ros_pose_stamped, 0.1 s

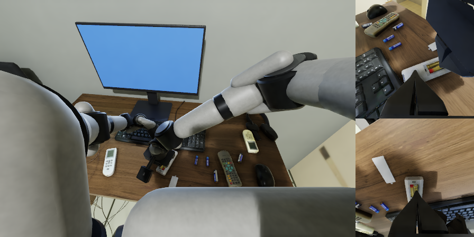R 346 130 40, 5 -2 -100, 47 88 1, 0. L 403 102 32, -56 -56 -61, -69 73 -5, 0. Base. Camera 63 61 597, 70 1 -72, 0 -100 -1
right_pose: {position: {x: 0.3463, y: 0.1305, z: 0.0399}, orientation: {x: 0.241, y: 0.970, z: -0.003, w: 0.029}}
right_gripper: {position: 0.0000}
left_pose: {position: {x: 0.4028, y: 0.1017, z: 0.0316}, orientation: {x: 0.321, y: -0.838, z: 0.183, w: 0.402}}
left_gripper: {position: 0.0000}
base: {forward: 0.0000, left: 0.0000, turn_left: 0.000}

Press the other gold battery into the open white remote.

right_pose: {position: {x: 0.3478, y: 0.1277, z: 0.0341}, orientation: {x: 0.245, y: 0.969, z: -0.004, w: 0.028}}
left_pose: {position: {x: 0.3952, y: 0.1076, z: 0.0236}, orientation: {x: 0.328, y: -0.837, z: 0.169, w: 0.405}}
